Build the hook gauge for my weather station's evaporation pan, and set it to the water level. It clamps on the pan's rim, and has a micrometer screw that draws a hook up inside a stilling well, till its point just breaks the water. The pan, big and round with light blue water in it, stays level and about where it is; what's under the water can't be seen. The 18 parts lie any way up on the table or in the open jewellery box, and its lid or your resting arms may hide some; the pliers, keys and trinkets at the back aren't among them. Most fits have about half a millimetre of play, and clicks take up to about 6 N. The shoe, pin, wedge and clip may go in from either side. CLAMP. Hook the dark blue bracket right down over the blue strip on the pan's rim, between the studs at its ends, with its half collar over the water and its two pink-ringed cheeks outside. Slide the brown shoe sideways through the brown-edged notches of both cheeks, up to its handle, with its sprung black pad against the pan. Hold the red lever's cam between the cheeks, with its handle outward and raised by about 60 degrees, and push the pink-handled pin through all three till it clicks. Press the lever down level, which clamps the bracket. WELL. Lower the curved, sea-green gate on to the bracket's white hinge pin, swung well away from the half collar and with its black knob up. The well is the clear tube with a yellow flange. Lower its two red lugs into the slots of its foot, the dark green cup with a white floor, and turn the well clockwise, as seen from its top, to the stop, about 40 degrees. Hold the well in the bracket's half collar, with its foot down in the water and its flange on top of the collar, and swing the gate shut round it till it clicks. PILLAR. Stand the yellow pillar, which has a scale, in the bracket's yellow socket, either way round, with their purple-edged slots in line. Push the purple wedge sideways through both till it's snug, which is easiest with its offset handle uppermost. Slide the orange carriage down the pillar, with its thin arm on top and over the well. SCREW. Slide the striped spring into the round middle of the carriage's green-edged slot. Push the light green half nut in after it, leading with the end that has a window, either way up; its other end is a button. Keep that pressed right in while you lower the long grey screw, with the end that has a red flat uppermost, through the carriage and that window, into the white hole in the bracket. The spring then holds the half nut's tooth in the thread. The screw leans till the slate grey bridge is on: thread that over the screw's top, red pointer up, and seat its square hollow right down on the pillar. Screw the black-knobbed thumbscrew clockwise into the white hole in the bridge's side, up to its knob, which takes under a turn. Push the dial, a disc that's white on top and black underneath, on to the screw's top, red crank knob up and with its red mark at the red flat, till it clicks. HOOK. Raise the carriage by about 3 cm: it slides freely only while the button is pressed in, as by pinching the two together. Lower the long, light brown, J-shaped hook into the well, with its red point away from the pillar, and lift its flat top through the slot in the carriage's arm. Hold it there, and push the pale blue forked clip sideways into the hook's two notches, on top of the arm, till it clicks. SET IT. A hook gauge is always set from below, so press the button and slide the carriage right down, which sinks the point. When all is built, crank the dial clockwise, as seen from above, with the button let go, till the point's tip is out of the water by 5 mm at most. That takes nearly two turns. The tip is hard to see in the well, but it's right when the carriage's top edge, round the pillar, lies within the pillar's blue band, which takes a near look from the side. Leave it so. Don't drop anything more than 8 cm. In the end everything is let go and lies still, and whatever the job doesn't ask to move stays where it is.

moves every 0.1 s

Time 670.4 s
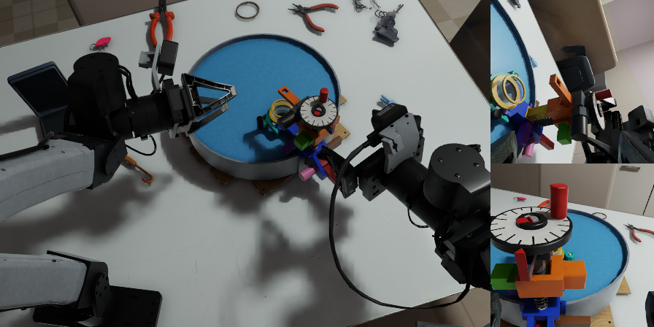C562 R529643342444520580580491559096 L484635354592518534529410468066

R505513496498500497500 L499495503
R504511497498500497500 L500497502
R502507498 L500498501
R501505499
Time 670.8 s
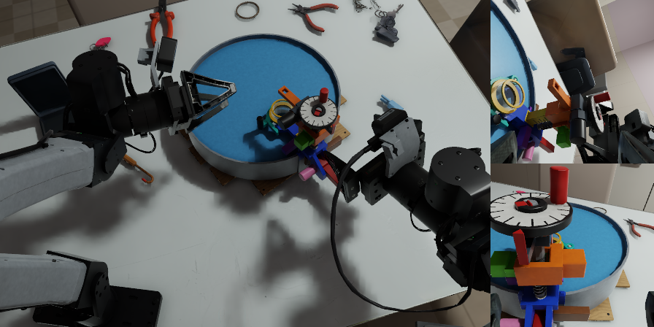C562 R530645341444522580580490559096 L484634355592518535530410467066

R501504499
R500503499
R500502500
hold
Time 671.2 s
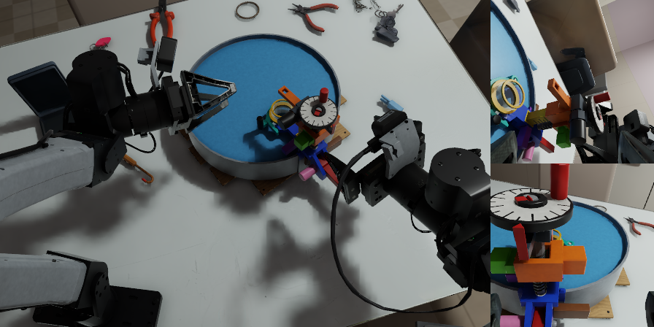C562 R530646341444523580580490559096 L484634355592518535530410467066

R514507503497501494460 L493504509495496502460
R528513505495501488460 L487509518491491504460
R526504506498500489460 L487508519492491504479
R523496505500497489467 L485511519492491505500
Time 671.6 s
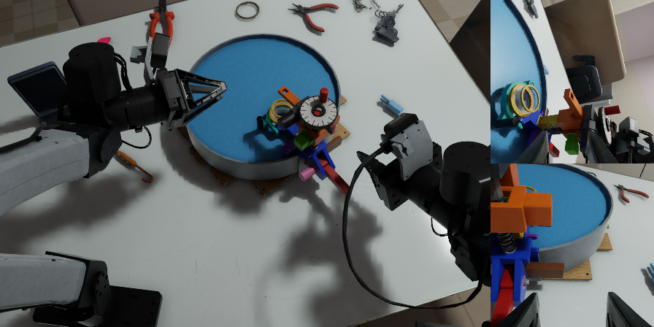C562 R539653341451537579581487557045 L481636359589523539534409476026

R526496505498495488480 L483516520489490506500
R523490508500495490495 L484515518490491506500
R523484507500493492500 L484515517491491507500
R526486504496492493500 L482516516490491507500
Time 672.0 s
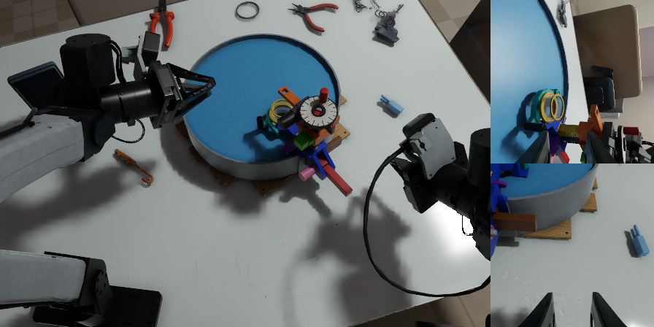C562 R552660340457556571579486559026 L475641364582536544543410494025

R524485504497492494500 L483516515491492506500
R524479510497490497500 L481517514490491507500
R527477513495490500500 L479518513488491508500
R523478515497490501500 L482516511490492507500
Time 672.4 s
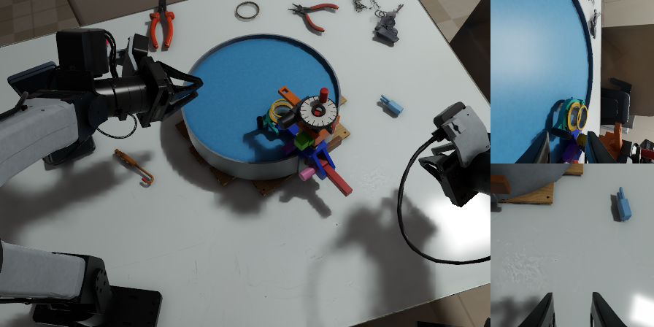C562 R563660340457568560578494563026 L468646368574549546549414511025

R513484527500490502500 L483514510492493506500
R508491537500490503500 L483515507490494506500
R509497544498492504500 L481517506489493507500
R505495532500494503500 L487512506493495505500
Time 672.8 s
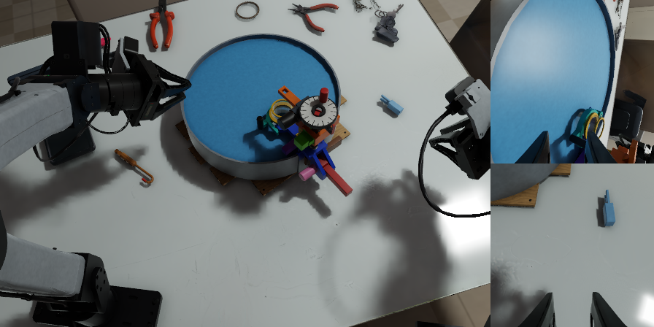C562 R568660348452570553574500568026 L463649369568558545553419523025

R500499532502495503500 L487512504493495505500
R496505535502496502500 L485514502490495505500
R496513542500497502500 L481516502488494506500
R495508532500497502500 L486513503492496505500
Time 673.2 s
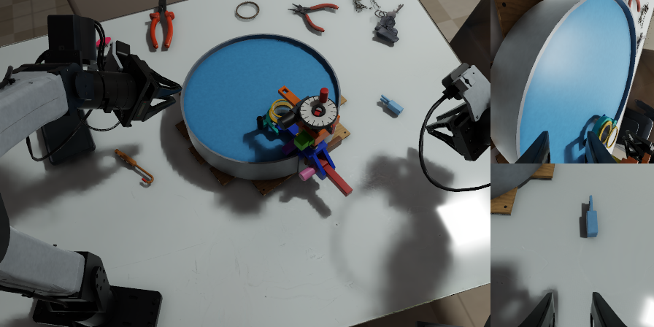C562 R569665359449571550572503569026 L457653370561567542556426536025

R491509531501497501500 L486512501492496505500
R487512534502497501500 L485513498490496506500
R485520538501497501500 L482515498488495506500
R488516528 L486512500492497505500
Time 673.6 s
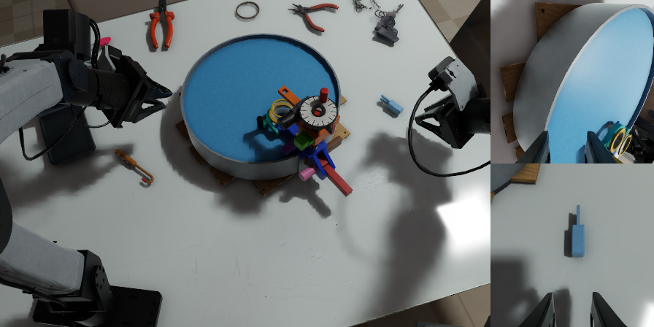C562 R567672367448570548570503571026 L452656369556574537558433546025

R491506518 L482514497489496506500
R494496513 L478517493484495507500
R495493513 L473518491481494509500
R495494511 L471518489481495510500
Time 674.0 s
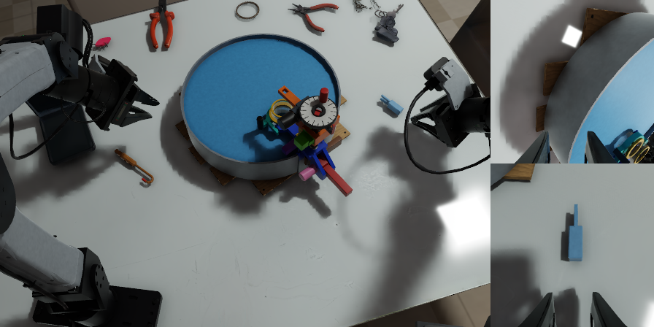C562 R567674368447571547570504571026 L446659366549583527559445559025

R495495511 L471516487481496510500
R496497508 L471516486480497510500
R497499504 L472515485479497509500
L473515484479498509500
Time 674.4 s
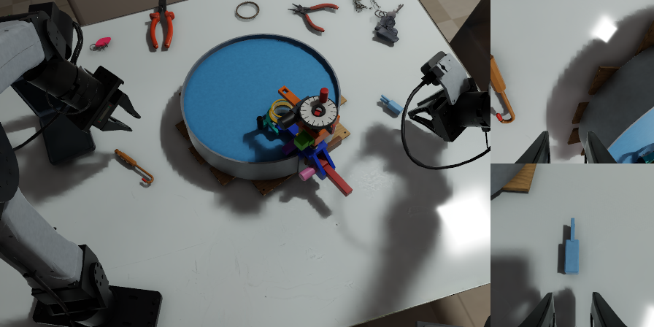C562 R565672371447570548570503572026 L436662359540592505561470574025

L474516483479499509500
L476516485480500508500
L482514489485500506500
L488517494489501504500
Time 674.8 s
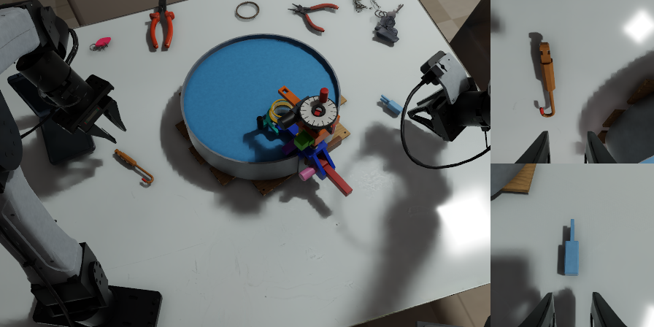C562 R565672371447570548570503571026 L429664355534593489561487578025

L493518496491501503500
L496519497492501502500
L497517496492500502500
L497515497493500501500
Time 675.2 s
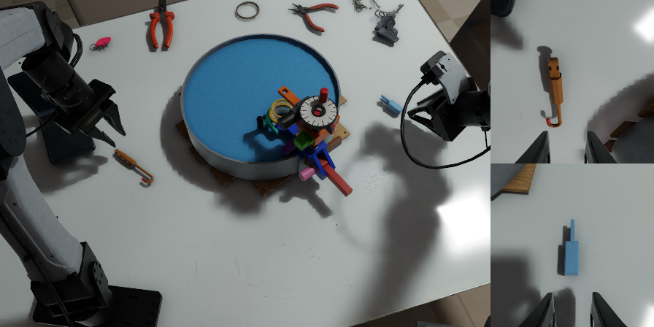C562 R565672371447570548570503571026 L428669355532593482562493578025

L498514497493500501500
L498515496493500501500
L498515495493500501500
L499512495494500501500
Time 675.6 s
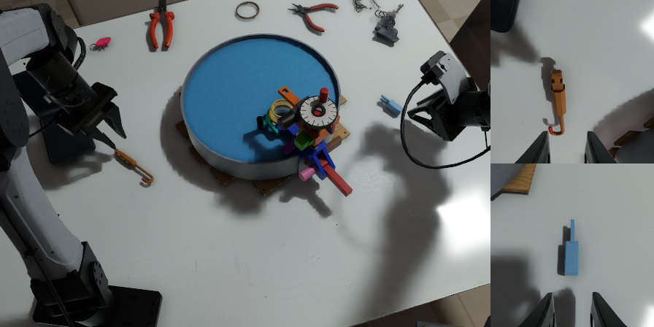C562 R565672371447570548570503571026 L427671355531593479563497578025

L500509495495500501500
L500506496496500500500
L501506496496499500500
L501507496496499500500
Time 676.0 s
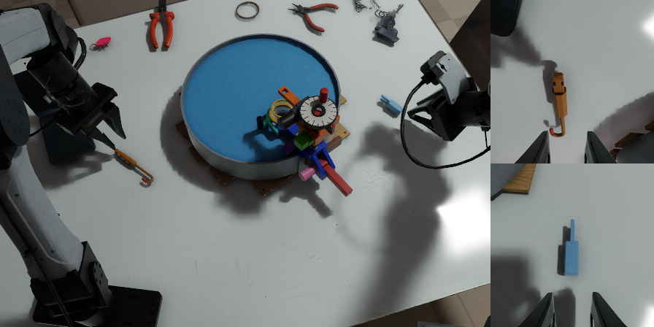C562 R565672371447570548570503571025 L427672355531593478563498578025

L501507495496499500500
L501506496497499500500
L501503497
L501502497
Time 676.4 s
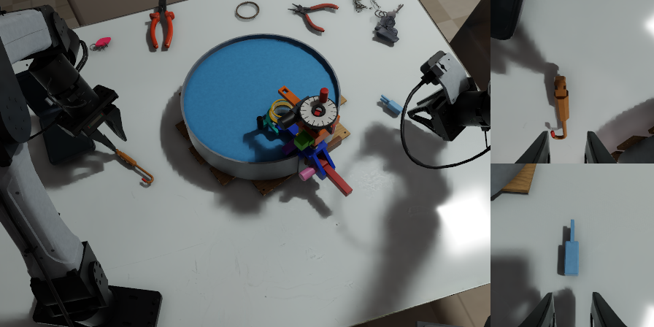C562 R565672371447570548570503571025 L427673355531592476563499578025

L501502497
L501502497
L501502497
L501502497
L501502497
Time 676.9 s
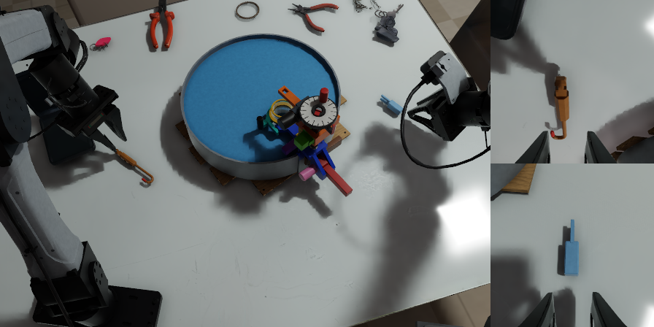C562 R565672371447570548570503571025 L427673355531592476562499578025

L501502497
L501501498
hold
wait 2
L502507497499500500504
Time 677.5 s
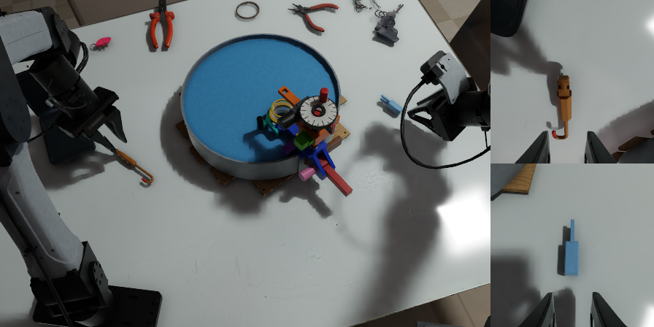C562 R565672371447570548570503571025 L427673354531592476562500578025

L503512496
L504514496
L504512496500500501500
L503507498
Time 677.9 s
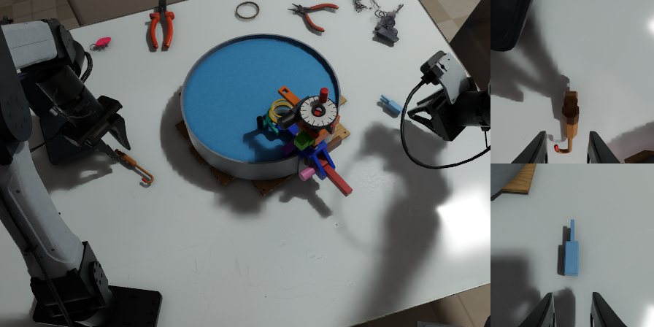C562 R565672371447570548570503571025 L427677352531592475562501579028

L504506499
L504506501
L504507500
L504507499
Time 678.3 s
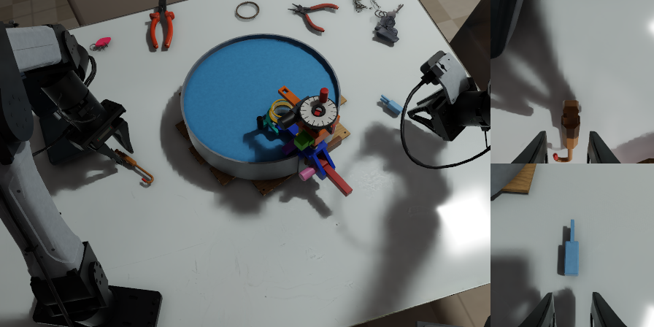C562 R565672371447570548570503571025 L428680352530592475562501579028

L504506499
L503504500
L503502501
L502501502
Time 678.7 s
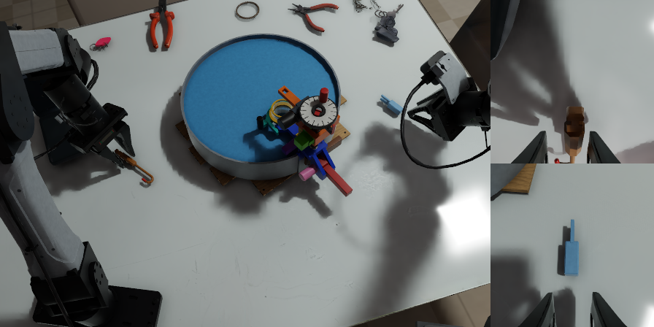C562 R565672371447570548570503571025 L428681351530592474561502579028

L502500502
L502500502
L502500502
L502500502
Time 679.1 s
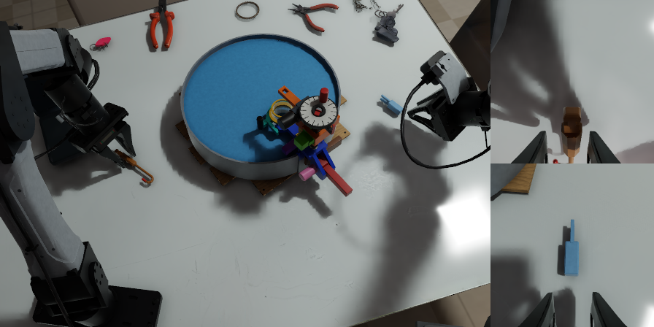C562 R565672371447570548570503571025 L429681351530592474562502579028

hold
hold
L500500501500499500472
L500500501500499500472
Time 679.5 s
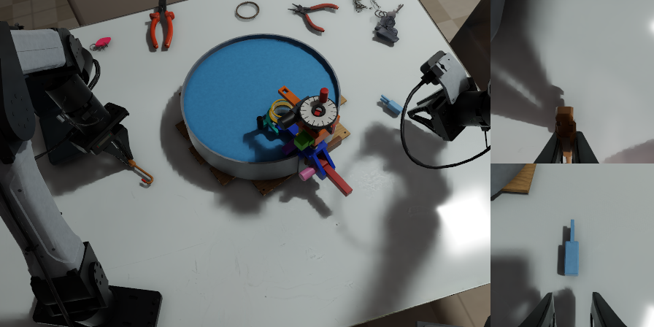C562 R565672371447570548570503571025 L429681351530592474562502579010

L500500500500500500491
L500500500500500500491
L500500500500500500491
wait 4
R496505504500501500505
R493509507501501500505
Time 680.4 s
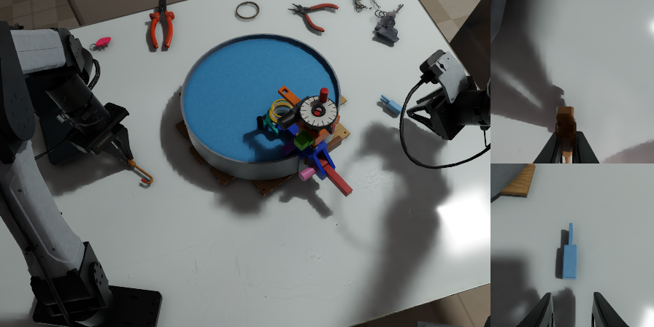C562 R565672372447569550570502572028 L429681351530592474562502579011

R491513506
R493513503498502501500
R496510501497502501500
R497508501497502501500
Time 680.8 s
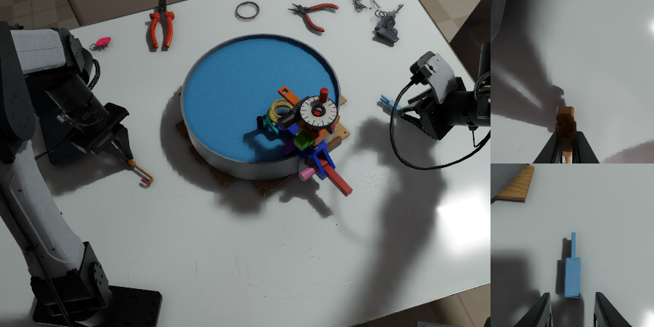C562 R562675374447569550570502572029 L429681351530592474562502579011

R497508502
R497508505
R497507505
R497507505
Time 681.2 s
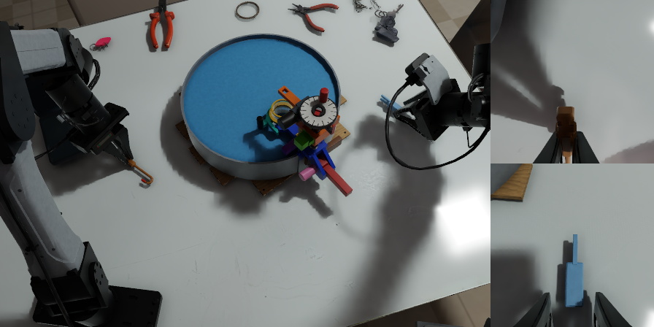C562 R561677375447569549570503572029 L429681351530592474562502579011

R498505503
R500503502
R501501501
R501501501
R501501501
hold
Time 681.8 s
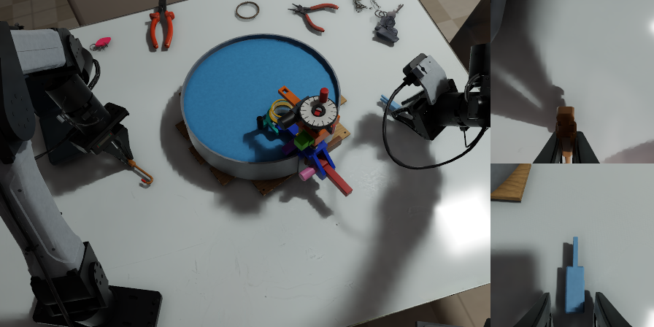C562 R560678375447569549570503571029 L429681351530592474562502579011

hold
hold
hold
hold
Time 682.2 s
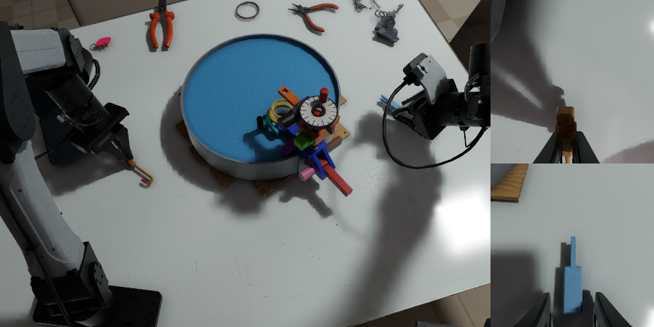C562 R560678376447569549571503571029 L429681351530592474562502579011

R500500500500500500470
R500500500500500500470
R500500500500500500490
R500500500500500500490
R500500500500500500490
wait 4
R501485497 L500482502502500500490
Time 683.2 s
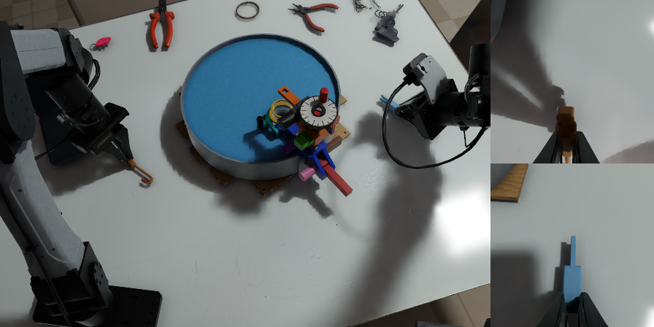C562 R560678376447569549571504571011 L429681351530592474562502579011

R502470495501500499490 L500465504503500500490
R487454492503493500490 L502447512512503501490
R472439495508487500490 L503434527524505503490
R463437501511484501490 L506440528527507503490
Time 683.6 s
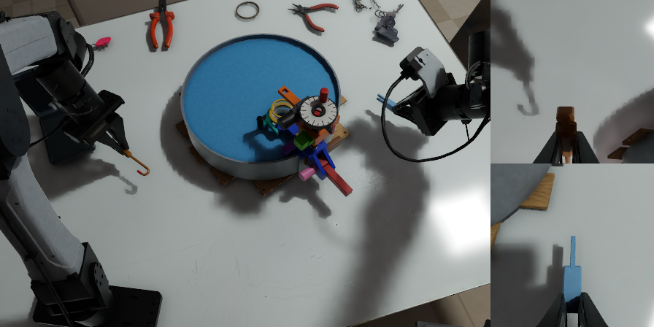C562 R555670373445571543566506574011 L430669352529594481563496577011

R460443502512483502490 L507452521523508502490
R463452500510484502490 L507465515519509501490
R476465498507488502490 L504474512515507501490
R475462497508488502490 L506475512516508501490
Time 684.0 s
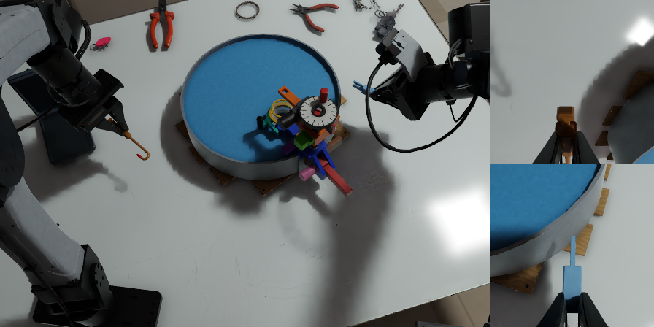C562 R545661373439569538555504583011 L432661356527596494568486572011

R472459496508487503490 L508476511517509501490
R464453495509485503490 L510475509518510501490
R473459496509488503490 L507480503513508501490
R474459494509488503490 L507482503512508501490
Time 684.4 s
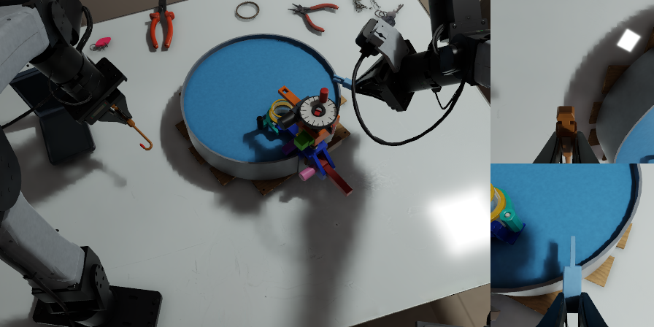C562 R535654372434568532545502589011 L435657359526597506573477565011

R473459491508488503490 L508484504513510501490
R465455490508485504490 L511482505516511502490
R474461492508489504490 L508483503513509501490
R475461491508489504490 L508483502513509501490
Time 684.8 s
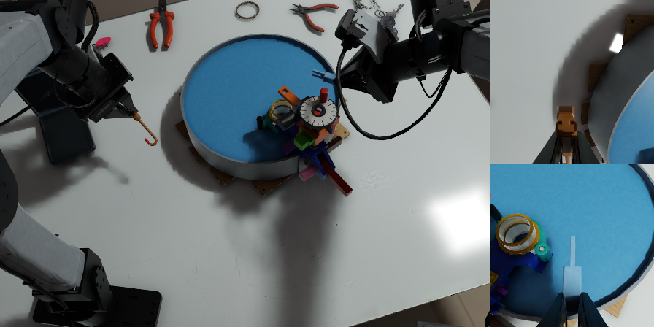C562 R527647371430566526536501593011 L438655361526596514577471556011

R474462487507488504490 L509484504514510502490
R466456486508485504490 L512483504516511502490
R474463489508488504490 L508484502512509502490
R487473492506493504490 L510484502514510502490
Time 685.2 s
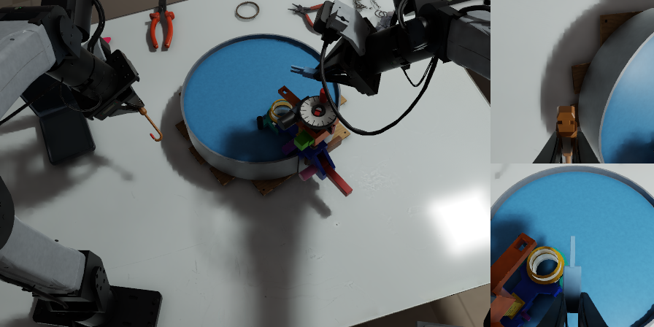C562 R517639368426564520525498597011 L441652363526594524582465545011

R498484494504496503490 L514483505518513502490
R500485495503498503490 L519480504522516502490
R500485495503498502490 L521478503523517502490
R501485495503498502490 L522479502523517503490
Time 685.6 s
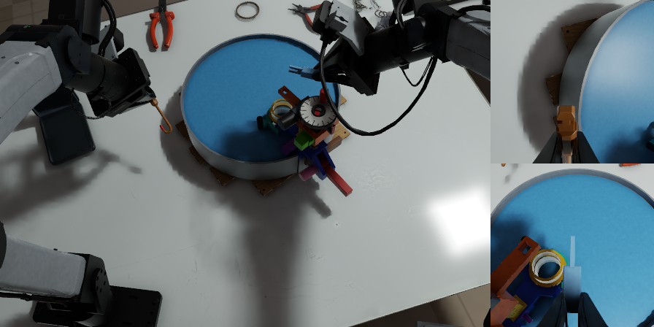C562 R517639367425564520524498597011 L447649366529588537587460528011

R501486496503498502490 L522481501522517503490
R500487497503499502490 L522482500522516503490
R500492498 L521482499522516503490
R501497499 L522481498523516503490
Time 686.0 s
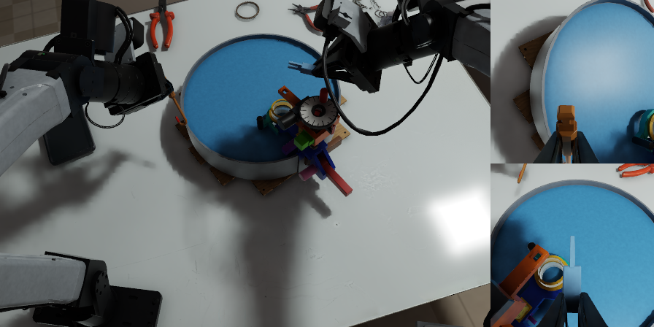C562 R517635366424561520522495597011 L455646367535578551590456504011

L522481497523516503490
R500503500 L523481495523516504490
R500502500 L523482493523515504490
R500502500 L523482492524515503490
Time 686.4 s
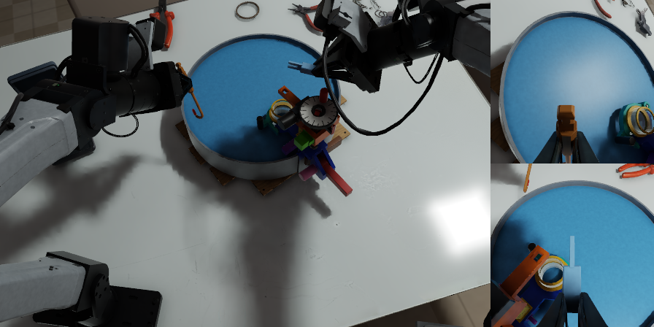C562 R517635366424561520522495597011 L464642367544565562589459479011

R501502500 L522482491524514503490
R501502500 L521482489523514503490
R500502500 L521483487523514503490
R500502500 L522482486524514503490
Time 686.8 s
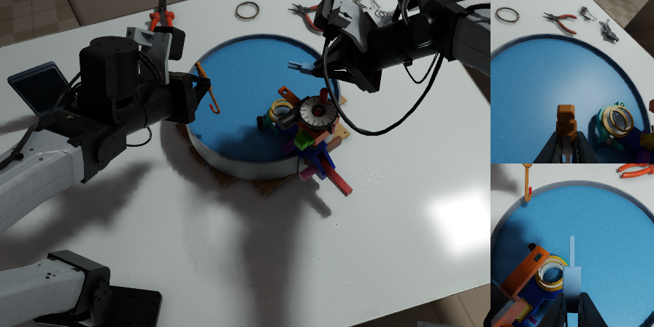C562 R517635366424561520522495597011 L474638364555547569583468455011

R500502500 L522483484525513503490
R501502500 L521483482525513503490
R501502500 L520485481525512502490
R500502500 L521486479525512502490
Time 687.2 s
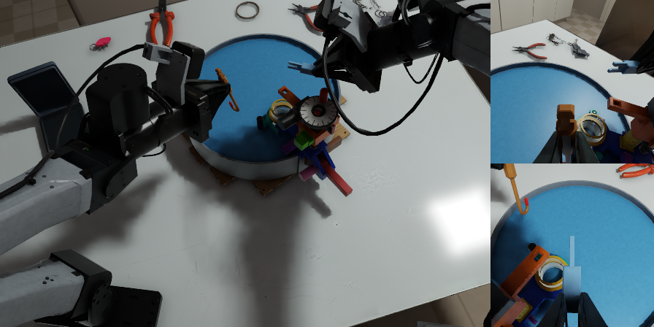C562 R517635366424561520522495597011 L483634359566528570575481437011

L521488478524511502490
R500502500 L524495483521510503490
R501502500 L525502491517508504490
R501502500 L523511496512506506490
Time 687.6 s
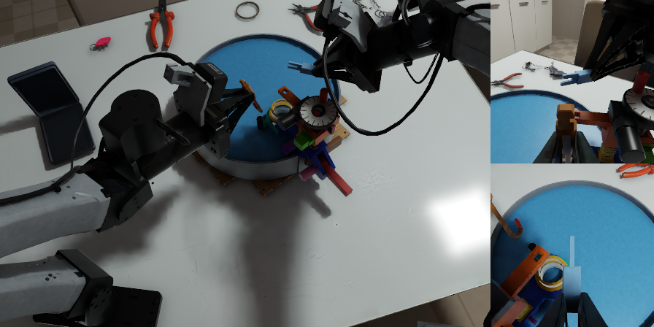C562 R517635366424561520522495597011 L493632354575514565566495425011

L517511502508503505490
R500502500 L513505507506501504490
L510501509505499502490
L509493510505499500490
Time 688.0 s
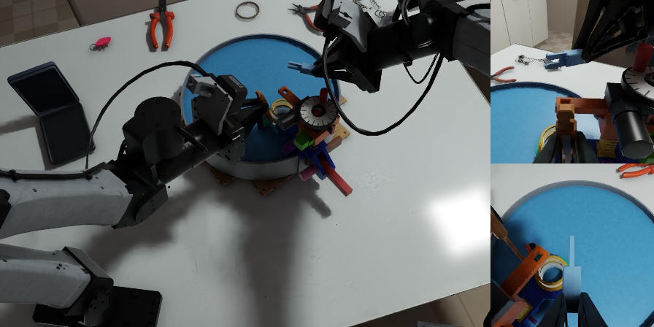C562 R517635366424561520522495597011 L497639354575517563565499424011

L508487510506499499490
L508484511506500499490
L510480511507500498490
L511480511507500497490
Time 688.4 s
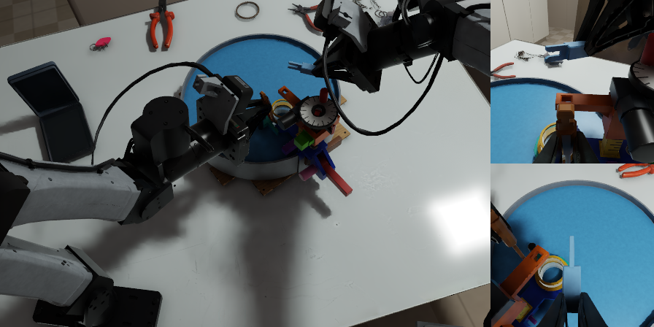C562 R517635366424561520522495597011 L498641355575519564565499424011

L511481511507500498490
L508481510506500498490
L506479508507500498490
L506478508507500497490
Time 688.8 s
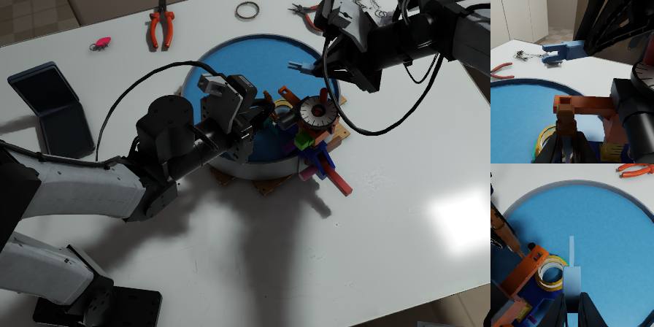C562 R517635366424561520522495597011 L499642356575519563565499424011

L506478508507500497490
L505478508507500497490
L505478507507500498490
L505478507507500498490
L505478508507500497490
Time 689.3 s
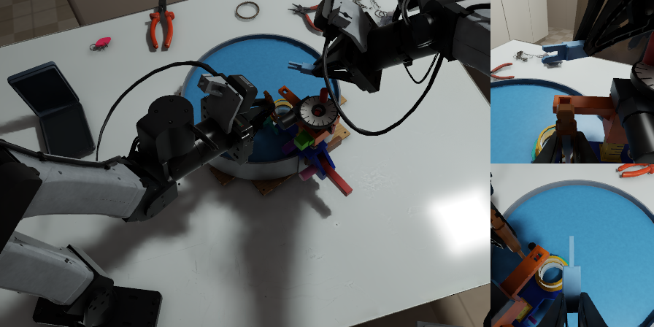C562 R517635366424561520522495597011 L499642356575519563565499424011

L505478507507500497490
L505480507506500498490
L504481507506500498490
L504481507506499498490
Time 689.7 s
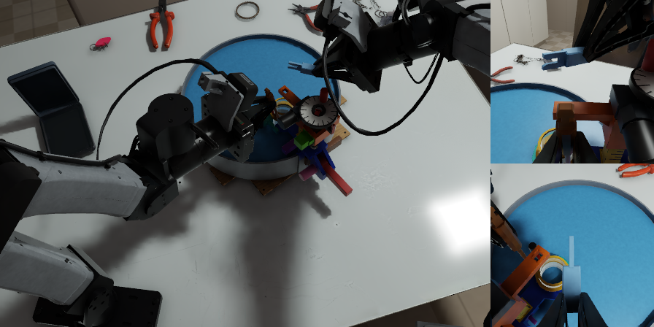C562 R517635366424561520522495597011 L500641357575517564565500424011

L504483506505499498490
L503484506505499498490
L503484506505499498490
L502484505504499498490
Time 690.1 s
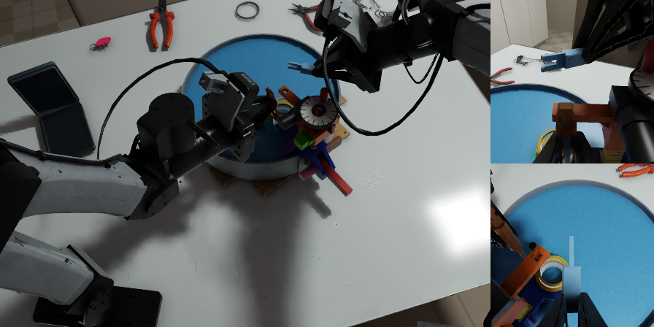C562 R517635366424562520522495597011 L500641357575518563564500423011

L502484505504499498490
L502485505504499497490
L501485505504499497490
L501485505504499497490
L501486504504499498490
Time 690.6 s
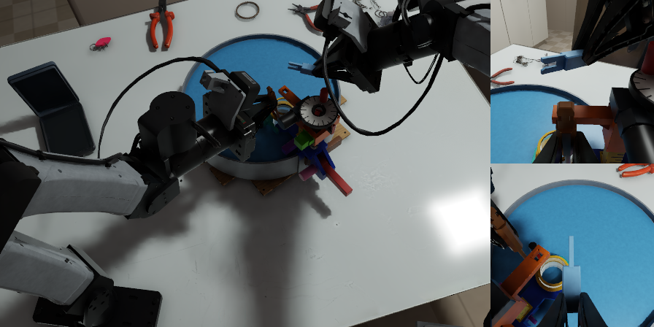C562 R517635366424562520522495597010 L500640357575518563564501423011

L501486504504499498490
L501487504504499498490
L500489503503499498490
L500491502503499498490
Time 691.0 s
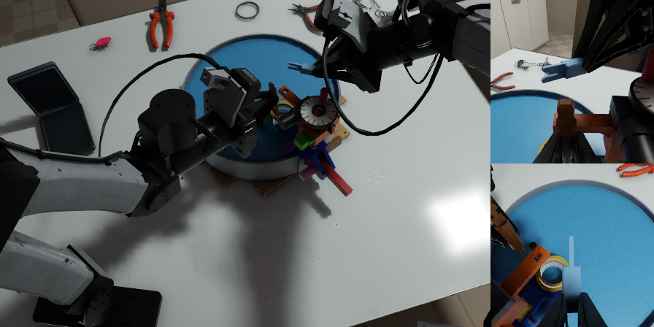C562 R517635366424562520522495597010 L501639358575516564564501423011

L499492502
L499494502
L497510497497500502490
L496519494494501503490
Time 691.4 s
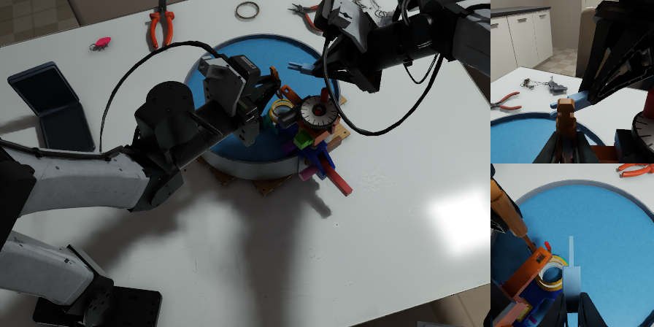C562 R517635366424562520522495597011 L502632360575508566566504425011

L496519493495501503490
L497516493495501503490
L497514494496501502490
L498508496
